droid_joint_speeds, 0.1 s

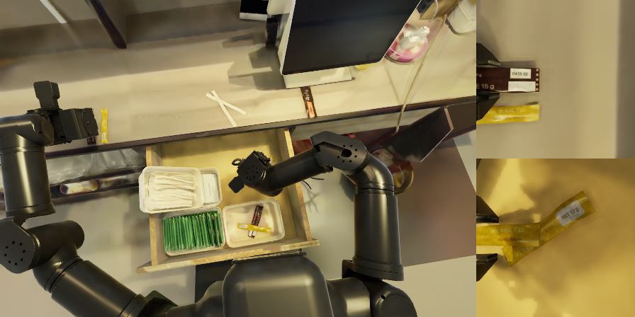R joints 91 -165 -53 -110 -8 64 57, 412 -111 -174, 20 -34 -92, 83 56 -3, 32. L joints 90 129 103 -48 71 72 -12, 604 507 21, 46 0 -89, 0 -100 0, 27. Camera 202 32 772, 26 -4 -96, -15 -99 0

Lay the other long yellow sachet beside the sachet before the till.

[0.00, -0.02, -0.01, 0.02, 0.00, -0.01, 0.01, 0.70, 0.01, -0.01, 0.01, -0.01, 0.01, 0.00, 0.01, 0.84]
